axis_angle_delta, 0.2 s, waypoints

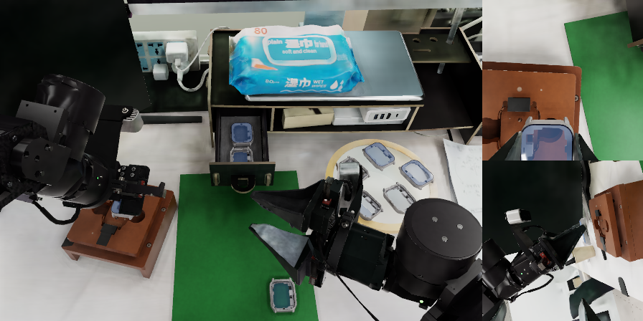R 303 -13 185, 51 85 -13, -23 -1 -97, 48. L 382 164 115, 37 -21 -91, -26 -96 12, 36. Camera 72 19 604, 59 -3 -80, -5 -100 0

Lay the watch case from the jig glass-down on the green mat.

right position: 0.0 0.0 0.0; gripper: 4.8
left position: -1.9 -3.5 2.2; rotation: -0.91 0.36 0.19 9.8; gripper: 2.6
